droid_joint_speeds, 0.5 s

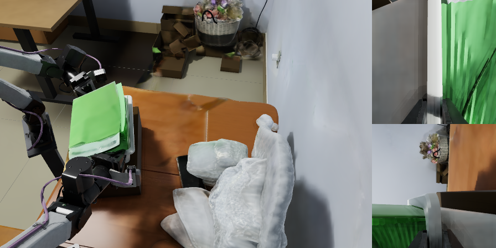R joints 48 52 14 24 8 86, 232 -88 193, 75 62 -24, -12 -23 -97, 11. L joints 11 61 22 -7 76 -39, 228 188 191, 35 -92 -17, -5 -20 98, 10. Camera 166 -622 877, 31 60 -74, 89 -46 0

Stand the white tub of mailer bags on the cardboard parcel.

[0.01, 0.00, -0.02, 0.04, 0.02, -0.01, 0.92, 0.01, 0.00, -0.03, 0.07, 0.02, -0.02, 0.92]
